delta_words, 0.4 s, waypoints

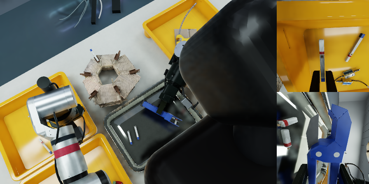R 84 837 219, -46 35 -82, -17 -94 -31, 45. L -260 829 188, -9 100 4, -84 -5 -54, 6. Camera 891, 0 94 34, 100 0 0

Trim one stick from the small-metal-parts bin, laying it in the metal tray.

R right 0 tipaway 0 close 2 L right 13 up 15 away 5 tipnear 2 cw 28 tipleft 5 close 6
